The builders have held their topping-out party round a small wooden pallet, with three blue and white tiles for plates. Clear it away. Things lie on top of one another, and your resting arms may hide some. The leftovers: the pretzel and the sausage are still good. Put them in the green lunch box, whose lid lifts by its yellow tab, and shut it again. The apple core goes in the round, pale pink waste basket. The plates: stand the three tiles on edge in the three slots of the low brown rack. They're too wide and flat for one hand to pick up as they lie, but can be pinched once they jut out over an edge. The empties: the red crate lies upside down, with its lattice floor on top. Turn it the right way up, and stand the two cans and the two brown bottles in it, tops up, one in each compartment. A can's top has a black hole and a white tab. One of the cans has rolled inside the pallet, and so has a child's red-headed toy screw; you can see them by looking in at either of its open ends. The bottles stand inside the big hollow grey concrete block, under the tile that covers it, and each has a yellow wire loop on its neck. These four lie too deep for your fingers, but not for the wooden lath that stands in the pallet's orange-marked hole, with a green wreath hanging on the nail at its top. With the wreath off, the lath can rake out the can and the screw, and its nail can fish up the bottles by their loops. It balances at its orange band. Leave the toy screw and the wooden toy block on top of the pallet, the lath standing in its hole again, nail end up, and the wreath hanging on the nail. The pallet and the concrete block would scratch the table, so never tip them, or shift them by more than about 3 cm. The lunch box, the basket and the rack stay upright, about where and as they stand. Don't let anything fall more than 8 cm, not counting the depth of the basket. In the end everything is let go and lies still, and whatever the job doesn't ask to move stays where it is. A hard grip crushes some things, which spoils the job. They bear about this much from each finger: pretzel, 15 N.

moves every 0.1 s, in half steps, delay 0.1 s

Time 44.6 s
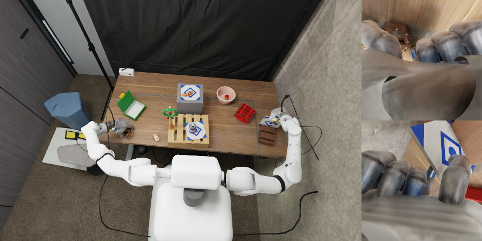C561 R674812425526596494469503405028e635745307 L394841412495600504557499582077e398745333

hold
hold
hold
hold
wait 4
L500500500500500500485
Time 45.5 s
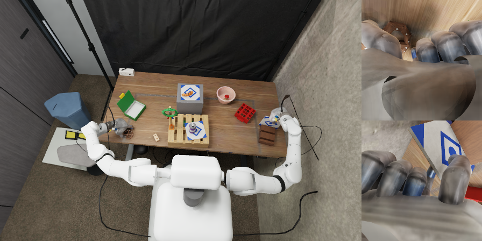C561 R674812425526596494469503405028e635745307 L394840412495600504557499582073e398745332

L500500500500500500485
L500500500500500500494
hold
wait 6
L500500500500500500494
L500500500500500500494
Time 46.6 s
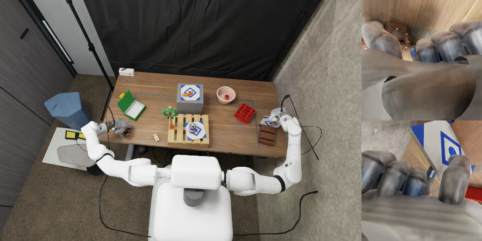C561 R674812425526596494469503405028e635745307 L394840412495600504557499582059e398745332

hold
hold
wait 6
L500494500
L500488500
L498476500
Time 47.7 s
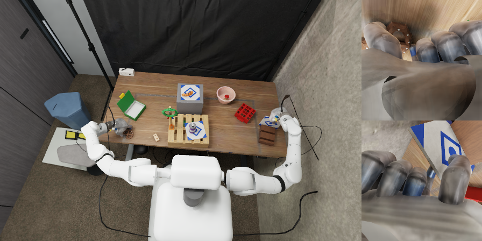C561 R674812425526596494469503405028e635745307 L394839412495600504557499582057e397744331

L498468498
L496478498
L496494496
hold
hold
